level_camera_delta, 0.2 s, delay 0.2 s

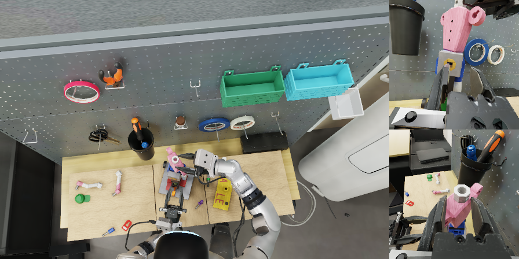R -42 937 248, -94 28 21, 22 0 97, 33. L -57 1047 179, 13 -35 93, 99 1 -14, 31. Camera 1257, 1 93 36, 100 -1 0

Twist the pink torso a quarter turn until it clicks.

R511490499502500502501 L500500500500500500499
